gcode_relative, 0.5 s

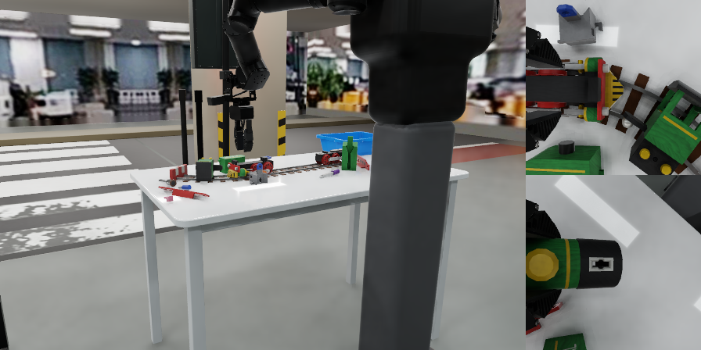R 368 -308 79, -13 18 -98, 77 64 1, 50. L 542 231 111, 0 -3 -100, 100 7 0, 45. Camera -729 828 344, 86 -46 -23, -47 -88 0

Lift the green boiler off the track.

T1 G91 G1 X-2.9 Y-2.3 Z-3.9 A-0.2 B0.2 C0.0 S6.8
T2 G91 G1 X0.0 Y0.0 Z0.0 A0.0 B0.0 C0.0 S45.5
